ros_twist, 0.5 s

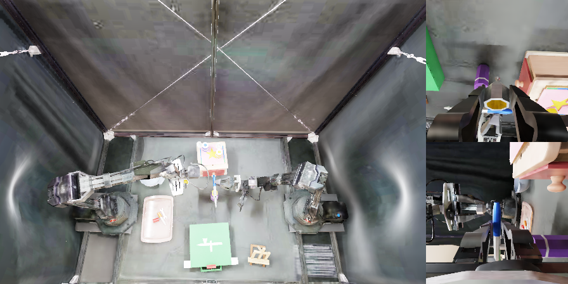R 115 -21 142, -3 100 1, 1 1 -100, 12. L 101 122 191, 4 -37 -93, 99 13 -1, 28. Camera -204 20 1248, 43 -2 -90, 0 -100 2

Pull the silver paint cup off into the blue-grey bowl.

right_twist: {linear: {x: 0.000, y: 0.000, z: 0.000}, angular: {x: 0.00, y: 0.00, z: 0.00}}
right_gripper: {position: 0.000}
left_twist: {linear: {x: 0.047, y: 0.114, z: -0.036}, angular: {x: -0.02, y: 0.00, z: 0.21}}
left_gripper: {position: 0.000}
